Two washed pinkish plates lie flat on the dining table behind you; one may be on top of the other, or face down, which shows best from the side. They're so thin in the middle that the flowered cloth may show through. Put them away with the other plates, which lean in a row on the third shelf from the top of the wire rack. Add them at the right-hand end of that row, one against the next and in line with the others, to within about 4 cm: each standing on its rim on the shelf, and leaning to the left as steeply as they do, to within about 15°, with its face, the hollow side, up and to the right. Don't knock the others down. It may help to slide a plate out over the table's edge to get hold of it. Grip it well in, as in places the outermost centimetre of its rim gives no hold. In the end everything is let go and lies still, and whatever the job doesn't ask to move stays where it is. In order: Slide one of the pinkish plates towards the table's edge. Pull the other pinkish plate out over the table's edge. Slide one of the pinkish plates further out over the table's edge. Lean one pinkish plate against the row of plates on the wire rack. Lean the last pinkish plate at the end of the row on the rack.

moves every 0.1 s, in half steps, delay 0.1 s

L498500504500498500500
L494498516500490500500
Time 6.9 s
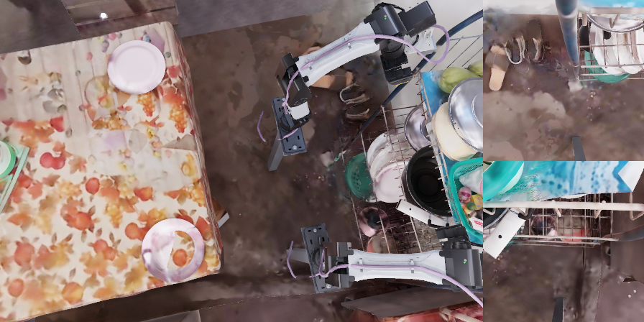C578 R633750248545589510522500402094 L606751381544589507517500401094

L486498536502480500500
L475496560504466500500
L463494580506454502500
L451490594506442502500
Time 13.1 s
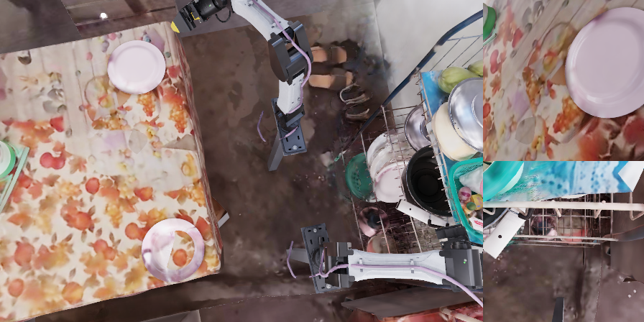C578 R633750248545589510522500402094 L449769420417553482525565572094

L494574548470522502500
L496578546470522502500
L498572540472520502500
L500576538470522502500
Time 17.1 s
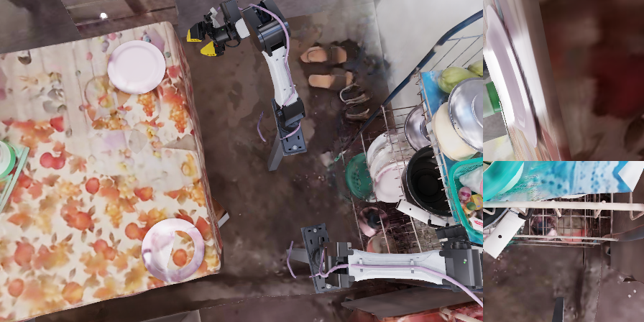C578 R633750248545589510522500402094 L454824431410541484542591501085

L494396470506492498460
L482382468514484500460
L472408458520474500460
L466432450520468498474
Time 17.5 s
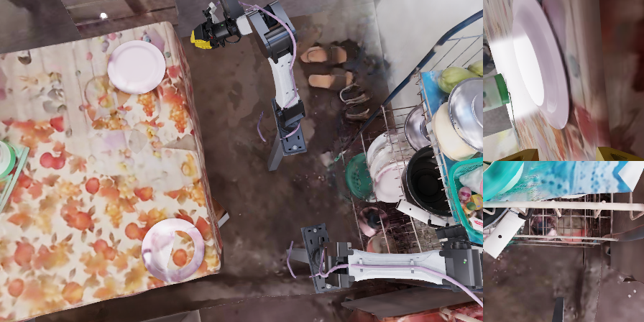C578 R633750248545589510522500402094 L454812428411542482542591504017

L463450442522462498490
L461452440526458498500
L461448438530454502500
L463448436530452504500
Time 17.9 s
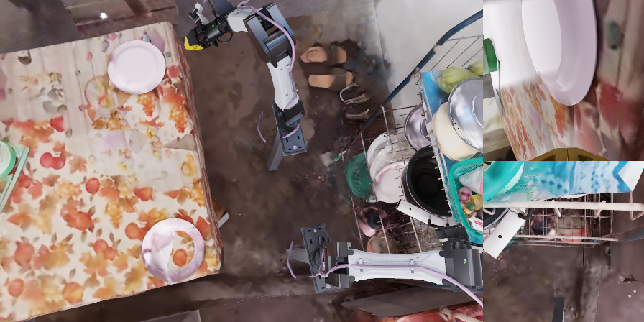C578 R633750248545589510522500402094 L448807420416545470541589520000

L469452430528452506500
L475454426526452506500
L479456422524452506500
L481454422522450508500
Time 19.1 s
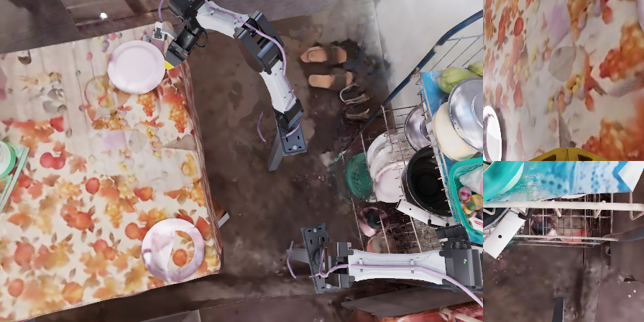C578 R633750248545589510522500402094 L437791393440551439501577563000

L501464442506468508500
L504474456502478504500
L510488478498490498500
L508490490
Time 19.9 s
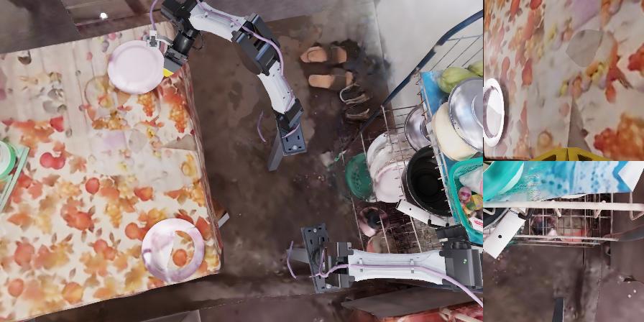C578 R633750248545589510522500402094 L437787385448552432489575566000

L502496496
hold
hold
hold
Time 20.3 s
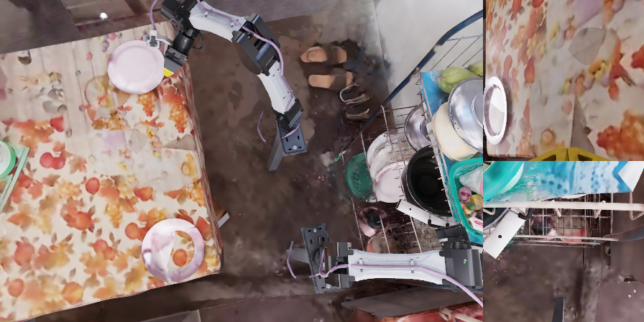C578 R633750248545589510522500402094 L437787385448552432489575565000

hold
R482502524500488500469
R462506548498476500469
R453508558498470502484
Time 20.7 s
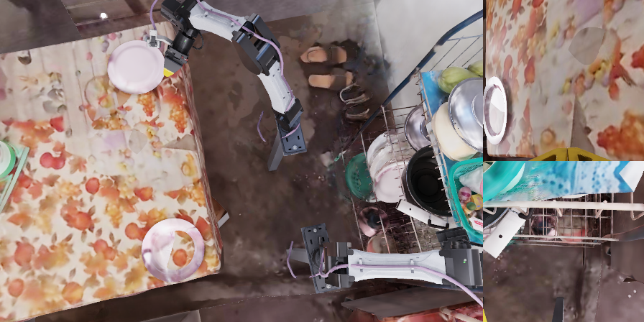C578 R632751249545589511524500403072 L437787385448552432489575565000

R443506561498466500500
R439508559498464502500
R443514553496466504500
R439516553496464504500
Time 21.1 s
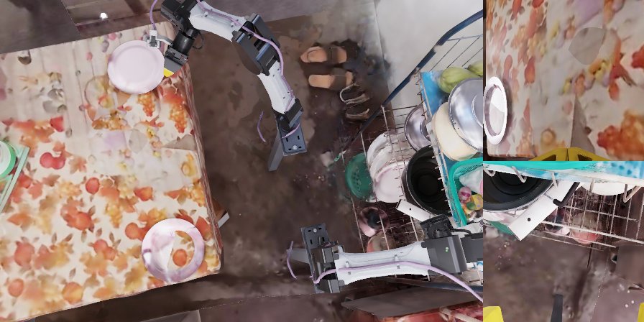C578 R624751260543588518541499409064 L437787385448552432489575565000

R435518553498462504500
R440518543498468504500
R434516541498466504500
R430518545498462504500
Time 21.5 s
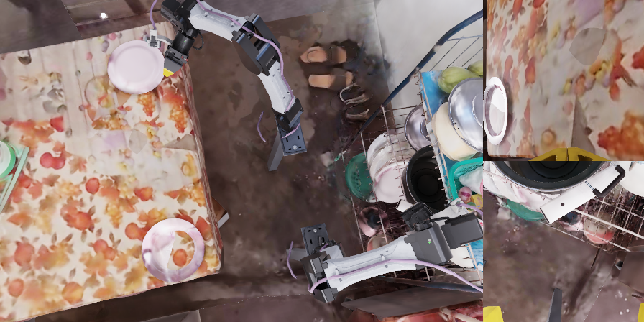C578 R616753267539589524556498417064 L437786385448551432489575565000

R438518537498466504500
R434518535500466504500
R430520535500464506500
R438518531500468506500
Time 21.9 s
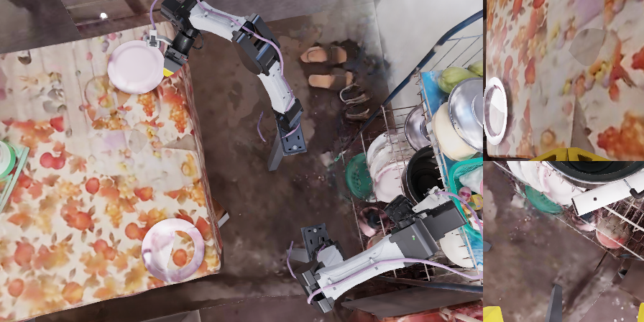C578 R606755274533589531572498430064 L437786385448551432489575565000

R434518529500464506500
R428520529500462506500
R438520525500466506500
R432520521500464506500
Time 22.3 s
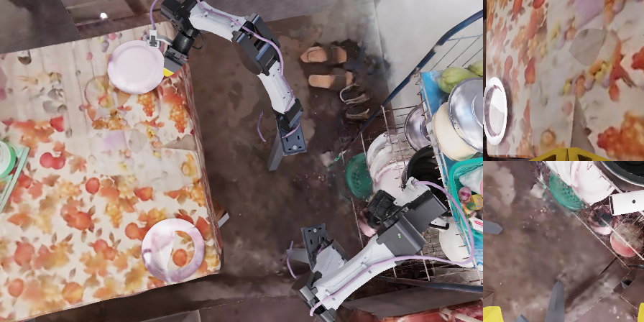C578 R595757280526589537584498446064 L437786385448551432489575565000

R428520523502462508500
R440518517500468506500
R436516515502466508500
R430518515502462508500
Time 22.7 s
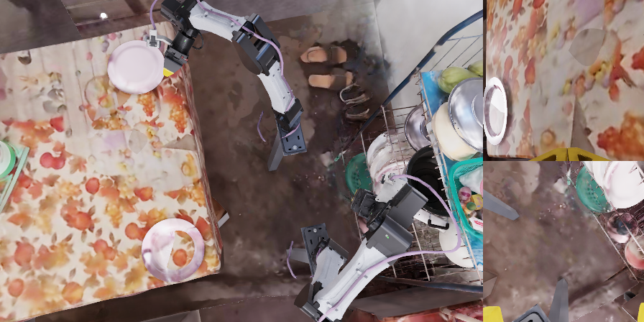C578 R586759283517589542593500463064 L437786385448551432489575565000

R414522517502454508500
R410524517500450510500
R414520515502452510500
R416518513504454510500
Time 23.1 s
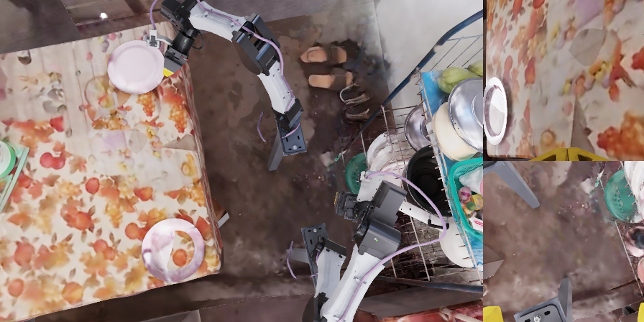C578 R573762285504589545599502488064 L437786385448551432489575565000

R416518511504454510500
R414516511504454510500
R416514511504454510500
R414512511504454510500
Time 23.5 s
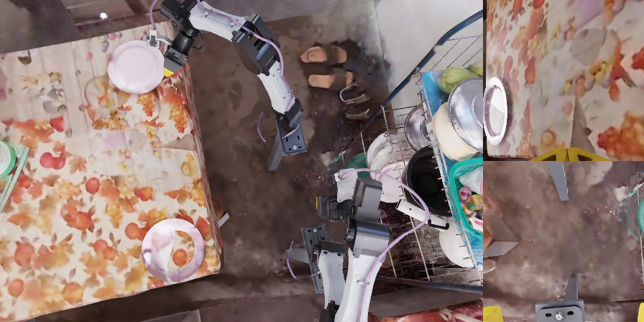C578 R560764286489589544599505516064 L437786385448551432489575565000

R414512507504456510500
R412512507504454510500
R412512505504456510500
R410510505504456510500
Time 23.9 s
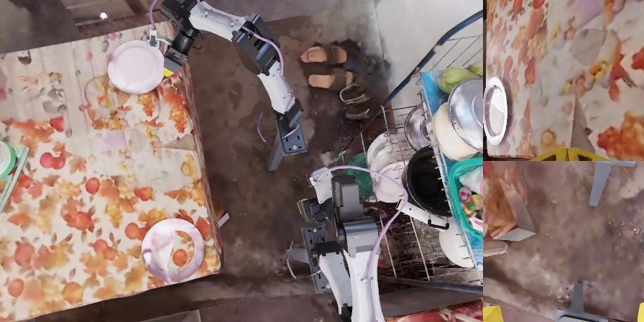C578 R547766286474588540590507543064 L437786385448551432489575565000

R406510501502454510500
R404508499502454510500
R432506501502470508500
R432504497502470508500
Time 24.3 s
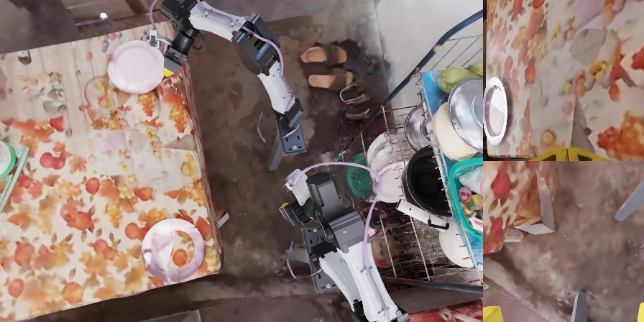C578 R533768285463587532576508565064 L437786385448551432489575565000

R424502491502466508500
R434502491502470508500
R428502489500468508500
R424498485502466508500
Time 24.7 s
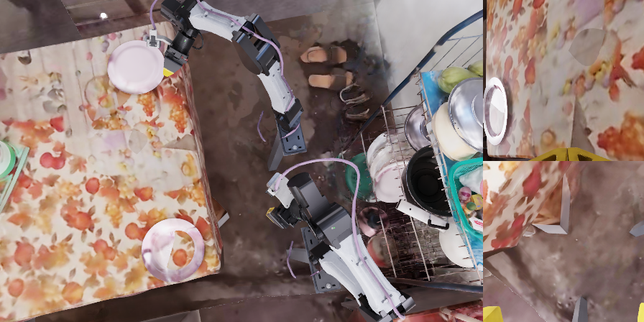C578 R523769284457586525563509577064 L437786385448551432489575565000

R432496485502470506500
R426488481504466508500
R422482483506464510500
R426478483506466510500
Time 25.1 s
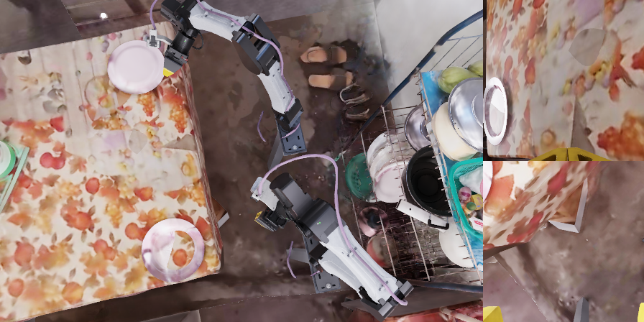C578 R514771281454587517550510586064 L437786385448551432489575565000

R422478481506464510500
R418478477506462510500
R424478477506466510500
R422478473506464510500
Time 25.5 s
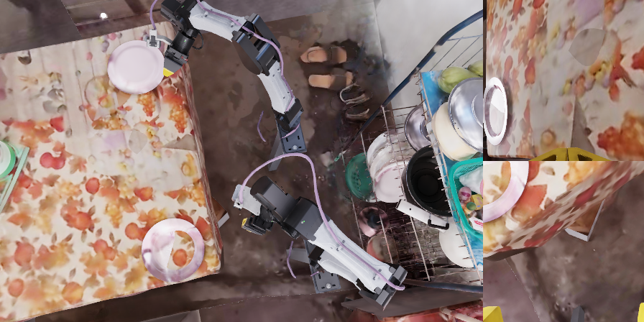C578 R502770277450586509533509594064 L437786385448551432489575565000

R420478469506462510500
R424478471506464508500
R420480467506464508500
R420480463506462508500
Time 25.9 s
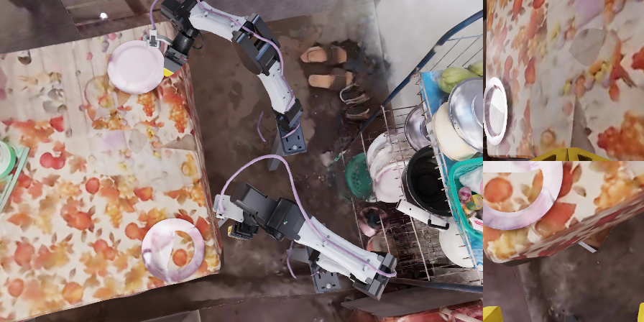C578 R491768273449586502516508598064 L437786385448551432489575565000

R424480463506464510500
R422482461506462510500
R426484459506462510500
R426484459504464508500
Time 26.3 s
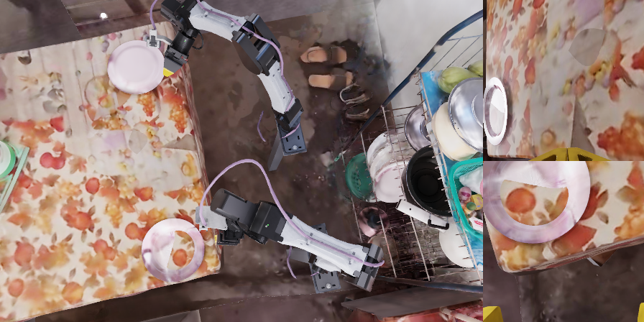C578 R482767268448585496501505600064 L437786385448551432489575565000

R448486471502474508500
R456488474502478508500
R462488474502480506500
R460488472502478506500
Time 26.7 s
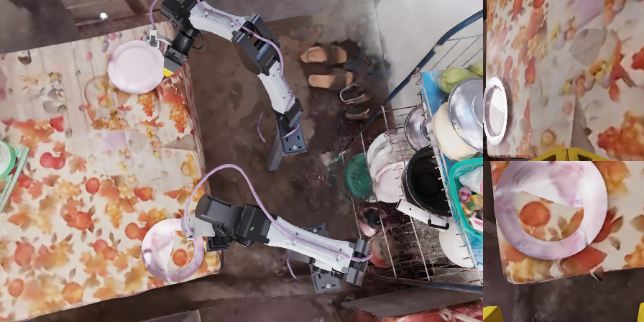C578 R473767263448585490486503599064 L437786385448551432489575565000

R462492474500480506500
R470494478500484504500
R474492480500486506500
R474492480500486506500
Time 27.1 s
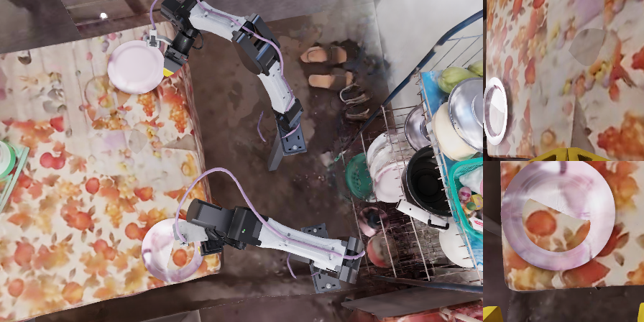C578 R469766261448584488479501598064 L437786385448551432489575565000

R476492480498486506500
R472492480498486504500
R476492482498488504500
R482494484498490504500
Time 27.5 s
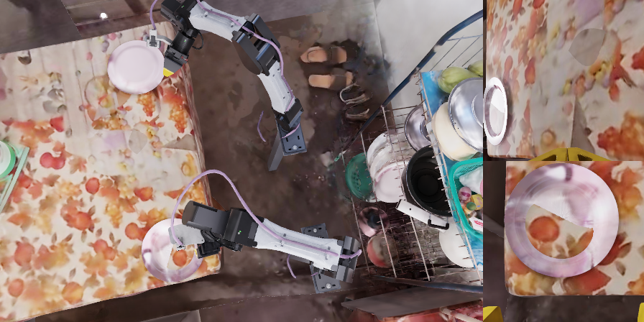C578 R466766259448584486475500597064 L437786385448551432489575565000

R490496486498492504500
R492496488498494502500
R492496488498494502500
R492496490498494502500
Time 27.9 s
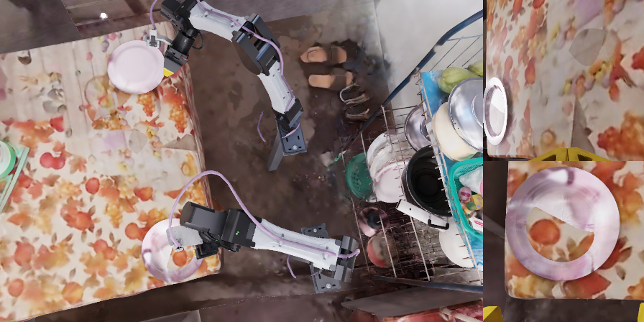C578 R465766259448584486473500596064 L437786385448551432489575565000

R492496492498494502500
R494498494
R498498496
hold
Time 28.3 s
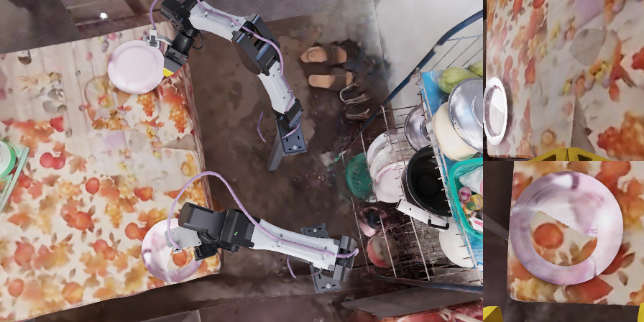C578 R464765258447583484471500596064 L437786385448551432489575565000

hold
hold
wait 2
R476516496500498500500 L490506508510498504500
R450532492500496500500 L480510516518496508500
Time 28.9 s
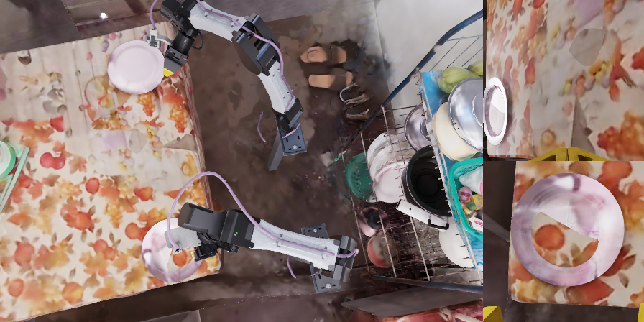C578 R464765257447583483471500596064 L437786385448551432489575565000

R428546489502492502500 L470514526526496512500
R420550489502492504500 L464518532534494512500
R420546489504492506500 L458522536538494514500
R418538489504494510500 L456526536538494512500
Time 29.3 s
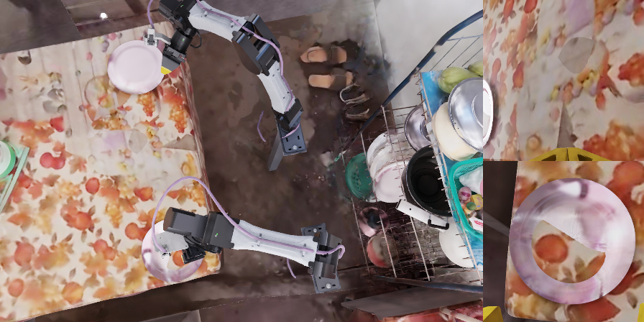C578 R456773255451585481467502594064 L435786387447554435486570570000

R420538485506494510500 L456528538538496512500
R422544485506494510500 L454526542540496512500
R424548485506494508500 L454522544540496514500
R426554485506494508500 L452518546540496514500
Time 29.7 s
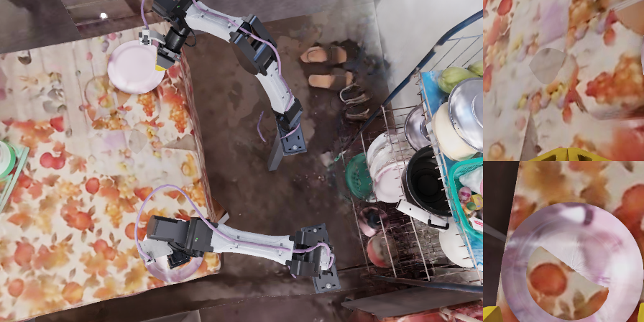C578 R444782251451584478461501592064 L429789391444561443480556580000

R428556485506494508500 L450516546540496514500
R432556483506494508500 L450516546540498514500
R434558481508494508500 L448514545542498514500
R436558481508496510500 L448512547542500514500
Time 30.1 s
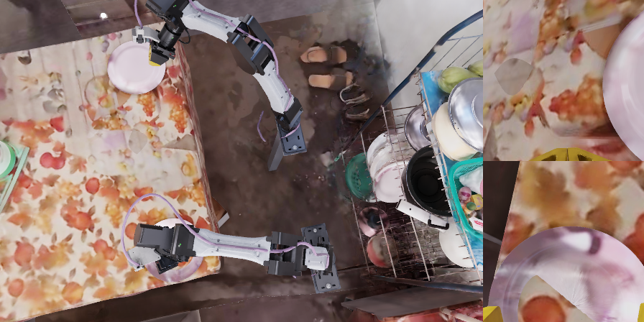C578 R434793246451584476456501590064 L424790396441565452475542587000

R438562479508496508500 L446508549542500514500
R440564479508496508500 L444506551542500516500
R442566479508496508500 L445504553540502516500
R446568479508496508500 L445504553540502516500
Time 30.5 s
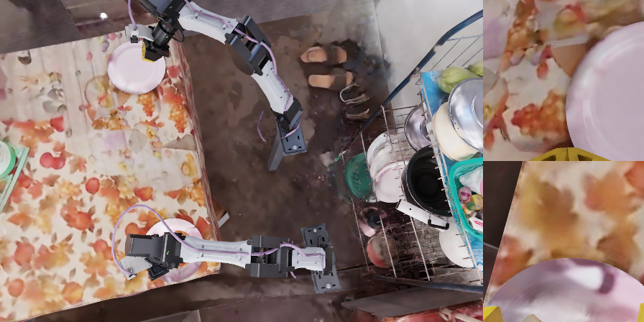C578 R426804240452584474452499588064 L418790400438568462472526592000

R450570478506496508500 L441498555542502516500
R450572478506496508500 L439494557546502518500
R458562484506498508500 L443492553542504516500
R464556490506500508500 L458496540532504512500
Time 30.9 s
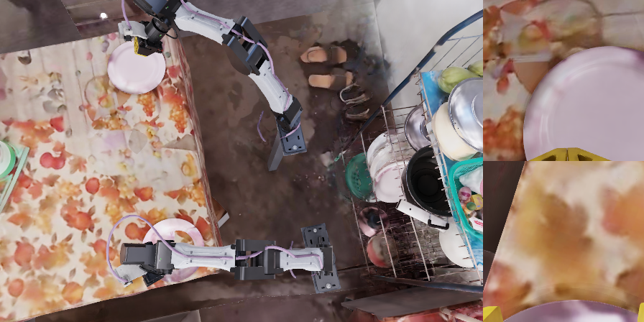C578 R420816235452584473448499586064 L412789406433569473471509595000

R470546496506502508500 L470500530522504508500
R472540502506504508500 L478502524516504506500
R476536506506504506500 L480504520512502504500
R480534508506504504500 L482504518510502504500
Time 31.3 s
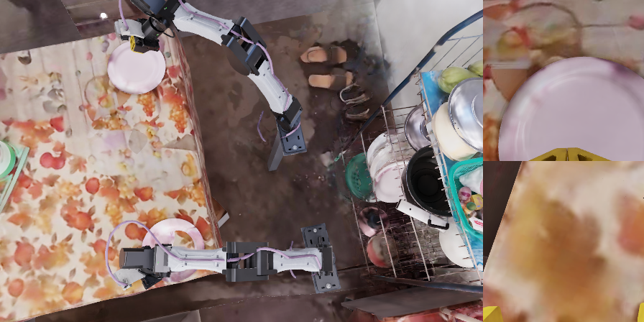C578 R417823233452583472447497585064 L409789408431569478471501596000

R484528508504504504500 L484504516510502504500
R486524508504504504500 L486504514508502502500
R490524508504504504500 L490500508506502502500
R492526508504504502500 L494498504
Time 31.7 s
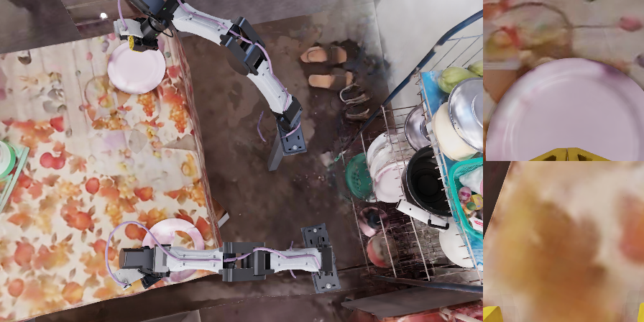C578 R415826233451583473447497585064 L408790410430569481472498596000

R496530508504504502500
R498534508504504500500
R500532508504504500500
R504530508504504498500
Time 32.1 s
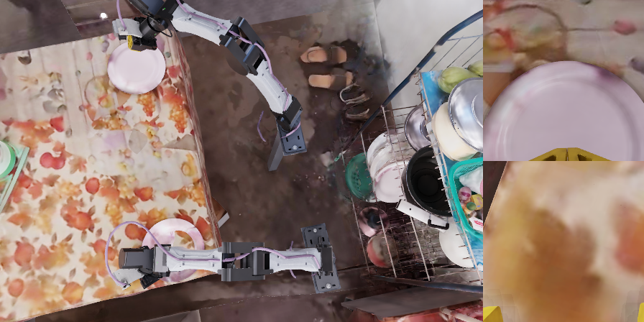C578 R414827233449582473447495585064 L407789410430569483472496596000

R506528508504504496500
R508528508504504496500
R508528508504504496500
R508528508504504496500
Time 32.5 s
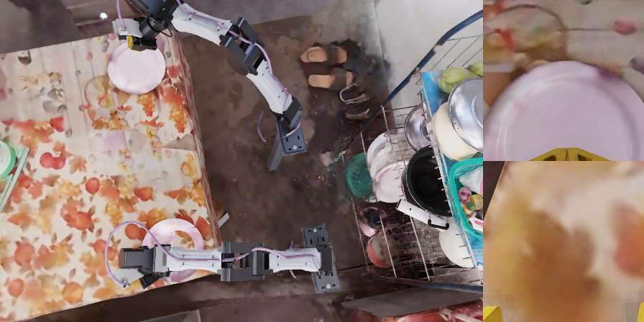C578 R413828233448581473447495585064 L407789410430569483472496596000

R508526508504504496500
R506518506
R502508502
hold
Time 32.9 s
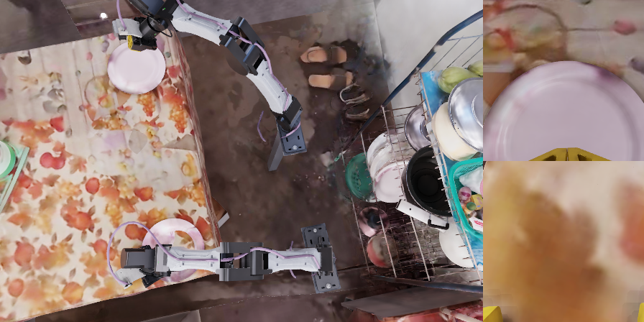C578 R414831234450583475448494585064 L407789410430569483472496596000

hold
hold
hold
R508502504 L474514498498500502500
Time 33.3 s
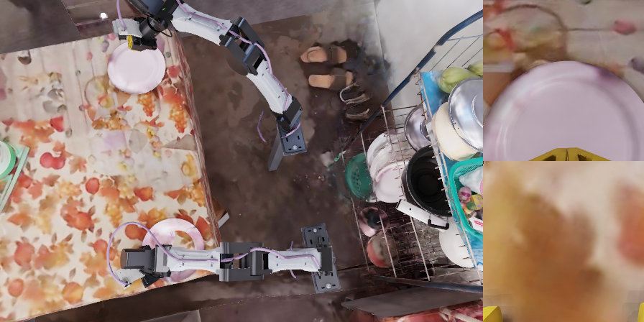C578 R414831234449583475449494586064 L407789410430569483472496596000

R514504508 L446526495498500504500
R522508510 L422536495498500508500
R532510510502492496500 L410544491498500510500
R540510508502486492500 L412544491498502510500
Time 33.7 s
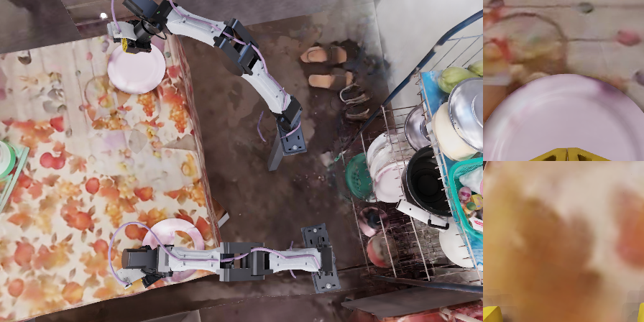C578 R414831233446581475449493586064 L400794409429568481471497596000

R550512506504482488500 L414536495498502512500
R556512499504476486500 L414534495498504514500
R562514499506474486500 L416536493498504514500
R562514499506472486500 L420542489498504512500
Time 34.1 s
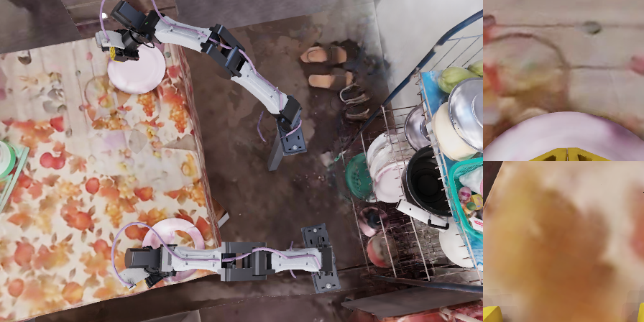C578 R416831233447580472443491582064 L388801406427565479470497595000

R566514503506470484500 L422548485498504512500
R568514505506468484500 L424552481498504512500
R568514507506472482500 L436544485498504510500
R574514509508468482500 L446546493500504508500
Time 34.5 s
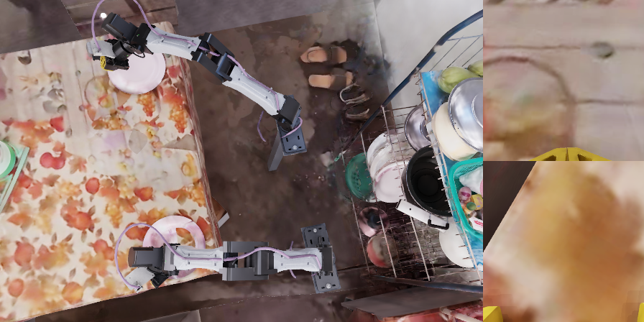C578 R420831231450580467433489574064 L377810402424561477470498595000

R578516511510466482500 L456548498500506508500
R582516513510462482500 L466546504502506506500
R586516513510460482500 L476548506502506504500
R586518517510460482500 L482540506502504504500
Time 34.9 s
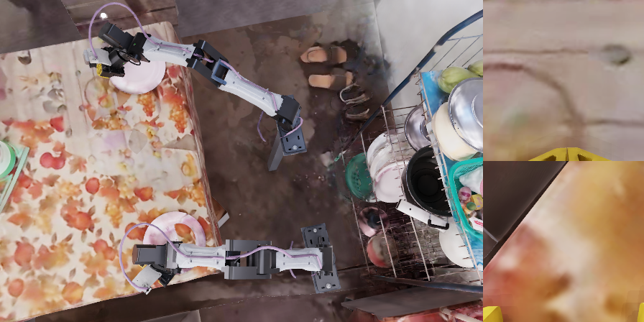C578 R426831231456582463423487562064 L372818400423560477470498595000

R588516519510460482500 L484534506502504506500
R588516523510460482500 L486520508502504506500
R588518525510460482500 L488514506
R590518527510460482500 L492516504
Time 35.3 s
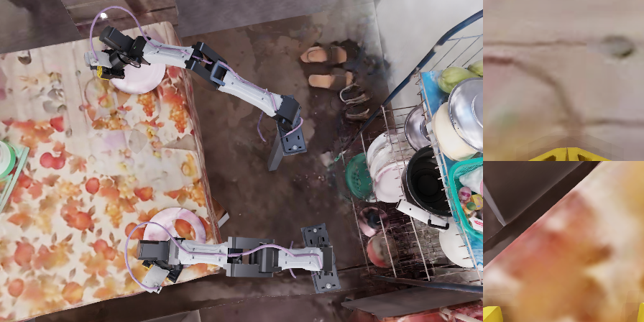C578 R432831232463583458413485547064 L371821400422559478471497596000

R590518529512458482500 L494520504
R592518531512458482500 L496520504
R590520533514458482500 L496518502
R590520539514460480500 L498510502
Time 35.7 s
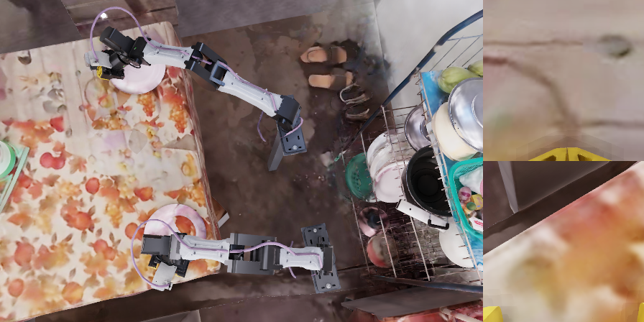C578 R438831234471584454406483529064 L370823401422558479472497596000

R588520547514462480500
R583518565516470480500
R575518583516476480500
R565518597518484482500
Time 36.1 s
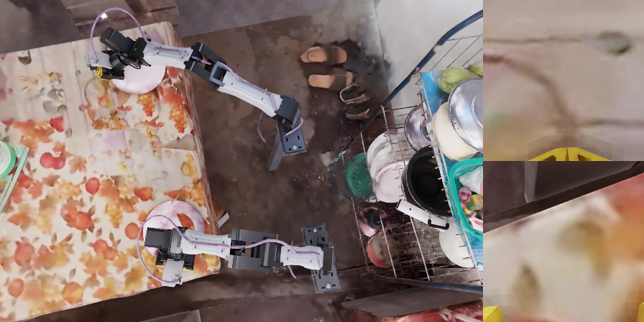C578 R444832237479585452402483513064 L370824401421558479472496596000

R555516605520490482500
R545516604518494484500
R539516596518496484500
R535516572512496486500
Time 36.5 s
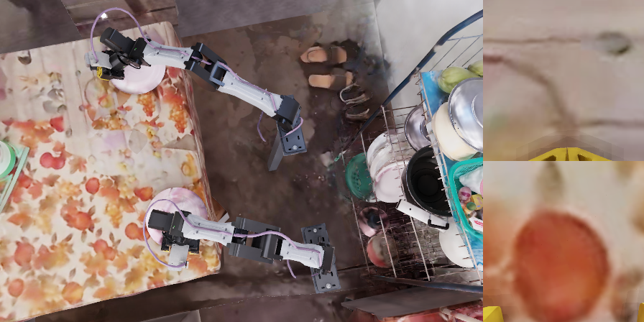C578 R447832251482588456402484510064 L370824401421558479472496596000

R535516562512496486500
R533516556510496486500
R531516556508498486500
R529516552508498486500
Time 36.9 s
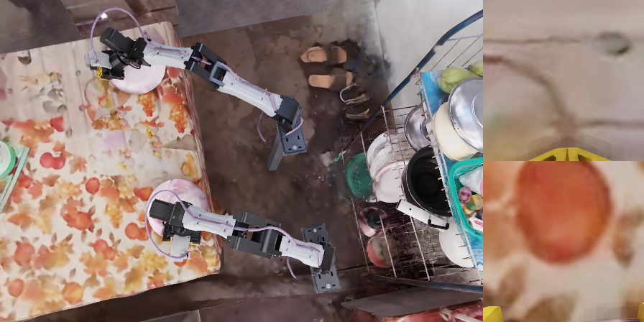C578 R448832257483590459401485508064 L370824401421558480472496596000

R528516548508498488500
R528516544508498488500
R526516542508498488500
R526516542508500488500
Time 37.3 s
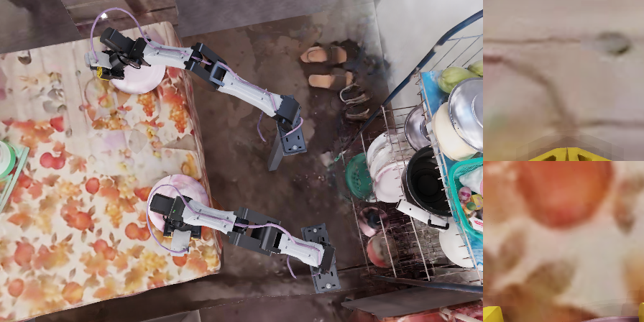C578 R449832261483590460401485508064 L370824401421558480472496596000

R526516544506500488500
R526516540506500488500
R524516534506500488500
R524516528506500488500
